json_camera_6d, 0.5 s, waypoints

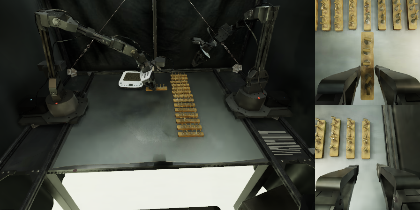R 239 -270 1148, -63 61 48, 0 -62 79, 27. L -17 -91 918, 47 68 56, 0 64 -77, 22. Camera 588, -1 -79 -62
{"right": {"position": [0.239, -0.270, 1.148], "rotation": [-0.773, -0.497, -0.393, -0.003, -0.617, 0.787], "gripper": 0.027}, "left": {"position": [-0.017, -0.091, 0.918], "rotation": [0.882, -0.365, -0.298, 0.004, 0.637, -0.771], "gripper": 0.022}}

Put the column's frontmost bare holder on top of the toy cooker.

{"right": {"position": [0.239, -0.270, 1.148], "rotation": [-0.773, -0.498, -0.393, -0.003, -0.617, 0.787], "gripper": 0.027}, "left": {"position": [-0.123, -0.201, 1.058], "rotation": [0.896, -0.356, -0.264, 0.018, 0.625, -0.781], "gripper": 0.000}}
